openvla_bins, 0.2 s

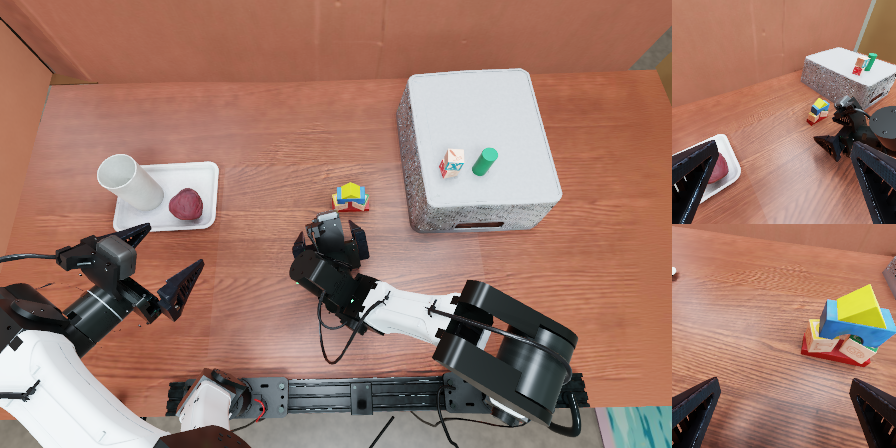R -18 20 766, -14 -60 79, 97 -23 0, 99. L -245 39 528, 53 -64 55, 84 51 -20, 100. Camera 784, -3 -35 -94

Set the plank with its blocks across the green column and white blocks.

138 130 130 127 132 135 254 128 128 128 128 128 128 255
